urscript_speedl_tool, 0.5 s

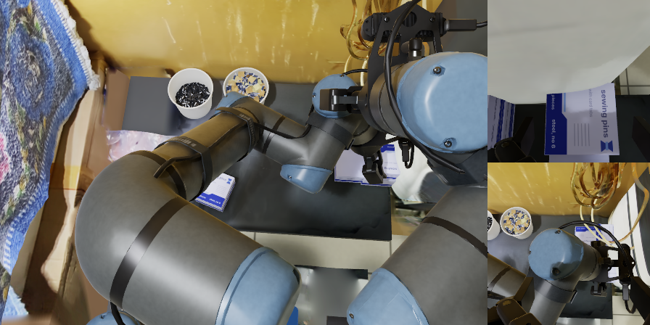R 163 586 290, 3 89 45, 100 -2 -3, 88. L 273 934 324, 47 88 -4, -7 -1 -100, 87. Camera 1028, -3 95 32, 100 3 0

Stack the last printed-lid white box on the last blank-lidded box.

speedl(in_tool([0.000, 0.000, 0.000, 0.00, 0.00, 0.00]), a=5) # right
rq_move(0) # right
speedl(in_tool([-0.017, 0.007, -0.044, -0.12, -0.01, 0.23]), a=5) # left
rq_move(0) # left
